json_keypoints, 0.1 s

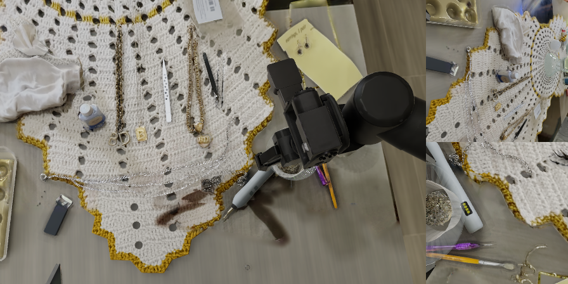R 386 -142 79, 0 -1 -100, 20 -98 1, 99. L 254 322 129, 77 -23 -59, -27 -96 2, 107. Camera 207 23 909, 26 -3 -97, -10 -99 0
{"right": {"points": [385.3, -141.4, 199.1, 373.5, -83.7, 78.8, 397.6, -200.5, 79.5]}, "left": {"points": [160.8, 349.7, 199.8, 236.4, 260.9, 130.4, 270.9, 382.7, 127.6]}}

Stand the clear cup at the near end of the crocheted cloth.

{"right": {"points": [361.6, -81.3, 201.0, 348.4, -27.7, 80.7, 375.8, -136.2, 81.4]}}
